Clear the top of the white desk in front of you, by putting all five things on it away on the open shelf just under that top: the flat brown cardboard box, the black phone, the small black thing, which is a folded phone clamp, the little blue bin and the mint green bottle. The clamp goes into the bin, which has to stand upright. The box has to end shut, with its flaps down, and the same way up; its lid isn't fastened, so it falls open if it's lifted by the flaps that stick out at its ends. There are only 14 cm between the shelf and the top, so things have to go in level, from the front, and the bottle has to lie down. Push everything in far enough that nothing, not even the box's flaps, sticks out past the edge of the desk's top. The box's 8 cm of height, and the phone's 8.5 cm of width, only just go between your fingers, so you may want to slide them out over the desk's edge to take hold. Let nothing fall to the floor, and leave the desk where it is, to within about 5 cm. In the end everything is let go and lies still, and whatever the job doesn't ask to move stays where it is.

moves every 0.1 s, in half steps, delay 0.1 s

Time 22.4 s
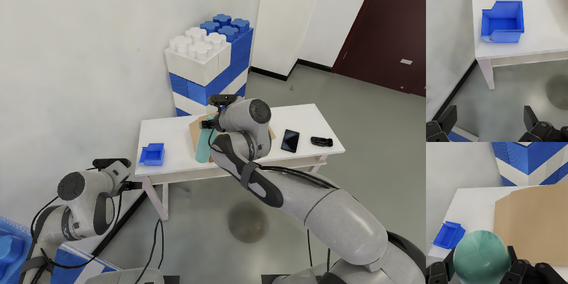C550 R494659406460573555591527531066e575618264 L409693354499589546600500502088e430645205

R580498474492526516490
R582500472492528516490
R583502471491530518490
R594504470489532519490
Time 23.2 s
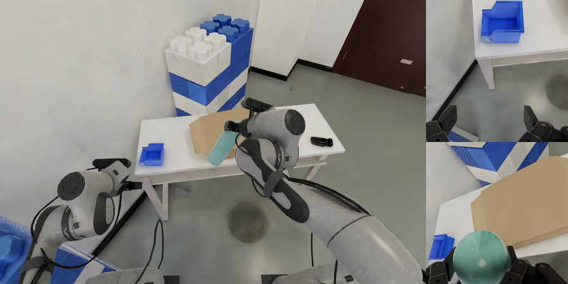C550 R519661401463572558590544503066e580620250 L409693354499589546600500502088e430645205

R600518470489536526490
R595518473489534526490
R596522475489536526490
R595522477489536526490
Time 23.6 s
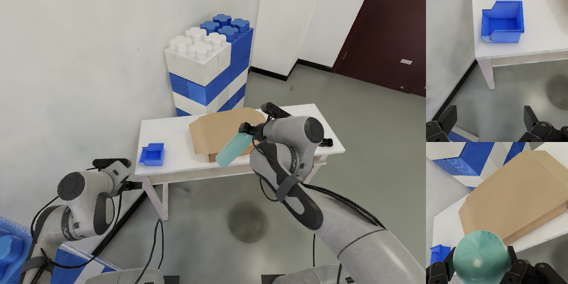C550 R533664399465572560584552487066e581621244 L409693354499589546600500502088e430645205

R590522481489534524490
R592524482490534526490
R592524482490536526490
R589524483490536526490
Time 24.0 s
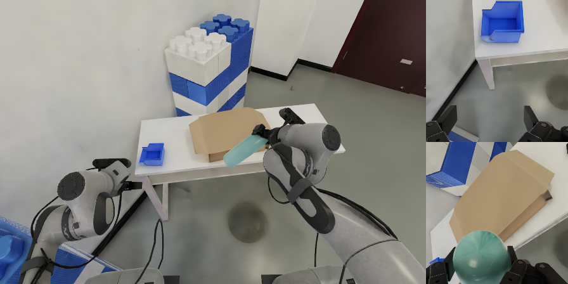C550 R547668398466571561575559472066e582623239 L409693354499589546600500502088e430645205

R589524483490536526490
R589524483490536526490
R585522484490534526490
R587524483490536526490
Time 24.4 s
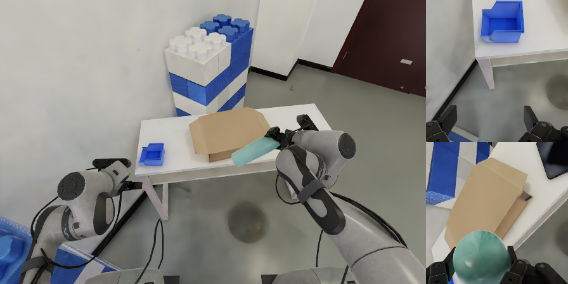C550 R559672396468571563565565460066e582624237 L409693354499589546600500502088e430645205

R587526483490536528490
R581526482490534526490
R581528482492534527490
R583530481492536529490
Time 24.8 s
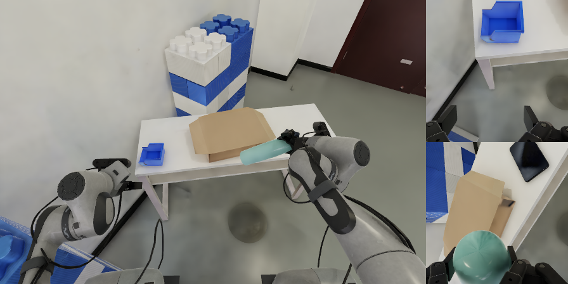C550 R573677395471571564548569446066e581625235 L409693354499589546600500502088e430645205

R574528482492534527490
R576532479492536527490
R577534477492536529490
R568530478492534527490
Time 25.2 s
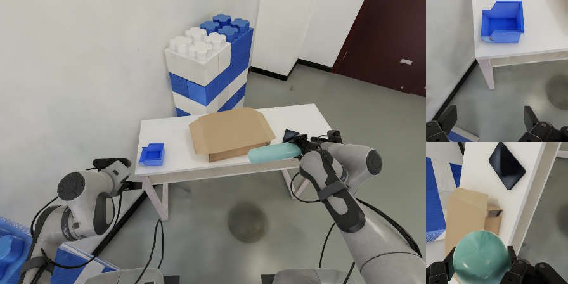C550 R585682393473570566531571437066e580625234 L409693354499589546600500502088e430645205

R570534477492534529490
R572536477492536529490
R563534478492532527490
R566538477494534530490
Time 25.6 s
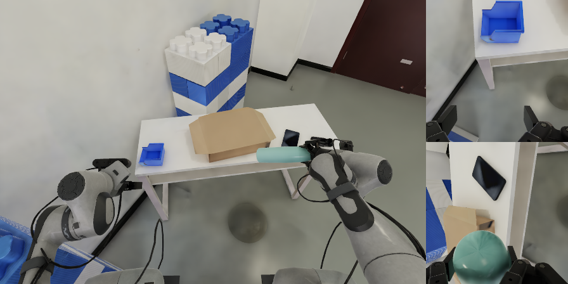C550 R595687390475569567515572432066e580625234 L409693354499589546600500502088e430645205

R568544476493536531490
R559540479494532528490
R561546478492534529490
R564550476493536531490
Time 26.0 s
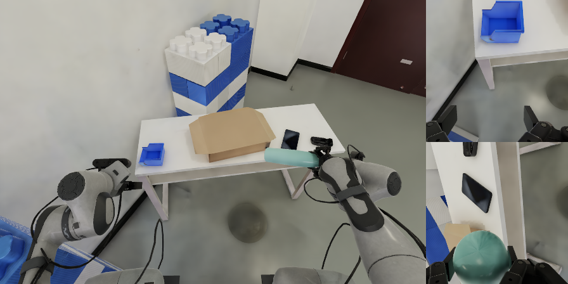C550 R606694386477568569494570429066e580625233 L409693354499589546600500502088e430645205

R556544480492534527490
R559550477492534529490
R560554475493536531490
R552546479494532528490
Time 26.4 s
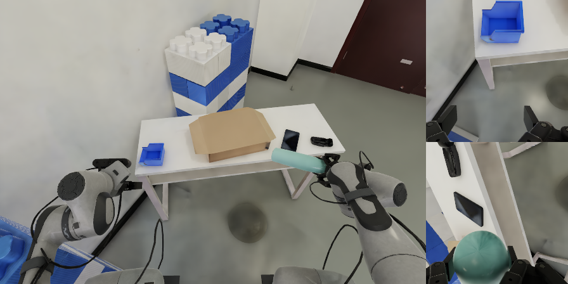C550 R614700383479567571475567430066e580625234 L409693354499589546600500502088e430645205

R556552476494534530490
R558556474493536531490
R551548478494532528490
R556554476494534530490
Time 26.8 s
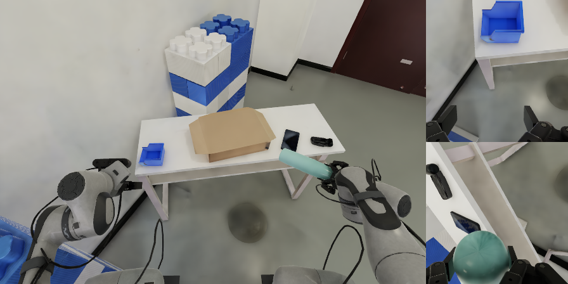C550 R623708379482566573457561433066e582624236 L409693354499589546600500502088e430645205

R560556475493536531490
R552550479494532530490
R555554477494534530490
R558556476493536531490e515486540
